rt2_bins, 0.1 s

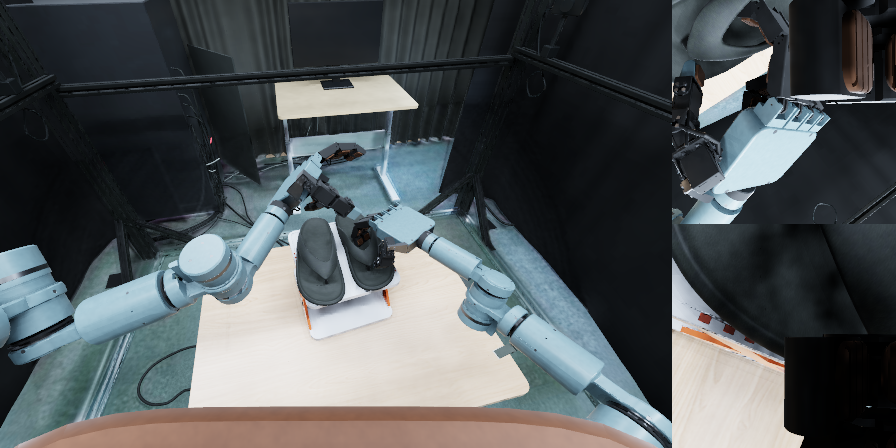R 538 -89 220, -8 15 -99, -95 -31 3, 66, tips -74 -66 113, -89 -143 119, -66 -156 116, -14 -82 62, 5 -92 53. L 527 -29 412, -13 -80 -58, 99 -15 -2, 137, tips -79 49 120, -113 201 96, -88 214 91, -12 82 61, 8 92 52. Base. Camera 59 -2 768, 73 0 -68, 0 -100 -1

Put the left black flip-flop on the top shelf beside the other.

0 126 128 128 125 129 125 97 128 130 129 125 122 127 125 122 127 128 128 128 128 128 128 128 128 128 128 128 128 16 128 128 128 128 128 128 128 128 128 128 128 128 128 128 128 128 128 128
